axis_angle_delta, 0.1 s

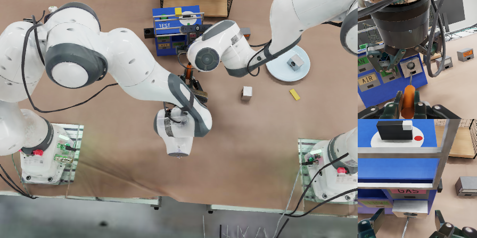R 410 1 76, 64 9 -76, 14 -99 0, 78. L 296 15 68, 98 -5 -17, -9 -96 -26, 18. Camera -250 19 1061, 34 2 -94, 6 -100 0

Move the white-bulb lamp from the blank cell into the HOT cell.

right position: -0.1 -0.3 0.2; rotation: -1.00 -0.10 -0.01 0.4; gripper: 3.8
left gripper: 0.0
